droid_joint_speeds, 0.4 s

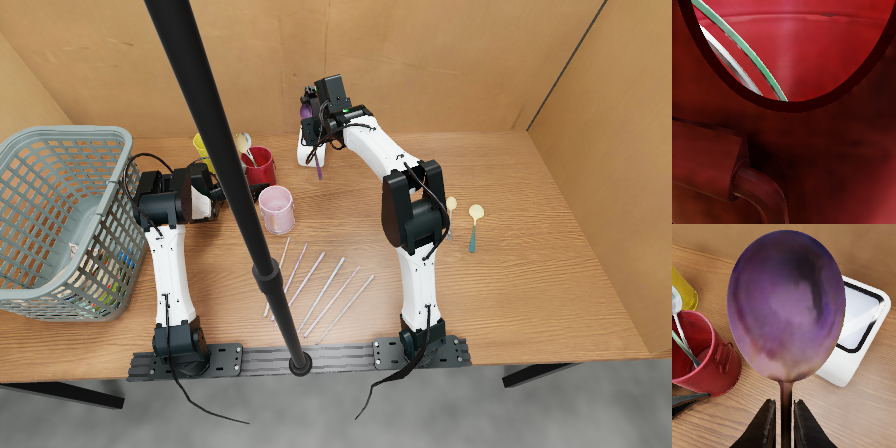R joints 22 118 107 -31 -7 3, 527 -18 221, 64 39 -67, 42 -90 -12, 8. L joints 5 145 76 52 59 16, 541 156 31, 57 -81 -15, -82 -58 2, 89. Camera -181 -49 852, 55 -3 -84, -4 -100 1

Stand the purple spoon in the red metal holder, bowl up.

[0.16, 0.12, 0.09, 0.35, 0.03, -0.01, 1.00, 0.00, 0.00, 0.00, 0.00, 0.00, 0.00, 0.11]
